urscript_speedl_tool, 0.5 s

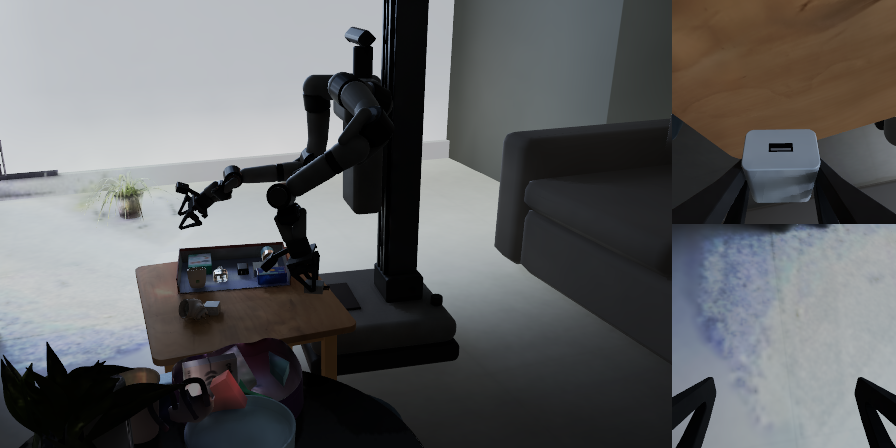R -538 783 2188, -77 64 -3, -22 -22 95, 89. L -60 740 1570, 32 95 -2, 12 -2 99, 39. Base. Camera 820, 0 34 94, 100 0 0

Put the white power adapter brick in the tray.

speedl(in_tool([0.000, 0.000, 0.000, 0.00, 0.00, 0.00]), a=5) # right
rq_move(3) # right
speedl(in_tool([0.133, 0.210, -0.041, 0.40, 0.06, 1.13]), a=5) # left
rq_move(190) # left
set_base([0.000, 0.000, 0.000])
